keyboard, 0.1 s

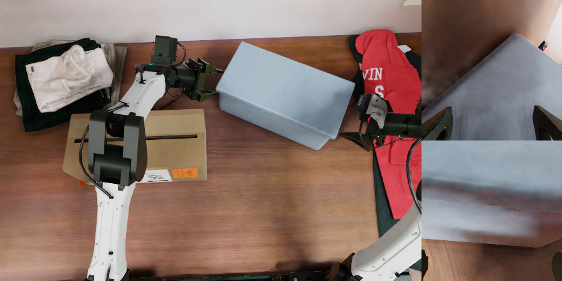R 359 718 345, -68 62 40, 40 -14 91, 85. L 2 739 487, 84 50 21, 26 -71 66, 64. Camera 798, -2 93 38, 100 2 0

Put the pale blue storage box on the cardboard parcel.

R> a3 r1 w1 L> d4 s3
